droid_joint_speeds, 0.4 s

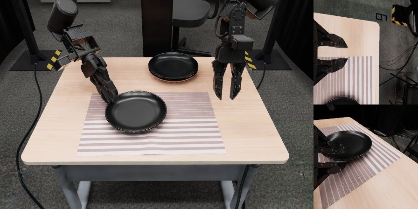R joints 7 -18 4 -80 -75 42 -7, 372 -168 31, 48 48 -73, -37 -64 -67, 23. L joints -11 12 -7 -94 46 76 36, 439 212 103, 35 0 -94, 2 -100 0, 34. Camera 1074 -10 607, -76 0 -65, 1 100 0

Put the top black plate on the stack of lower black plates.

[-0.03, 0.00, 0.03, 0.04, 0.01, -0.01, 0.01, 1.00, 0.00, 0.00, 0.00, 0.00, 0.00, 0.00, 0.00, 0.69]
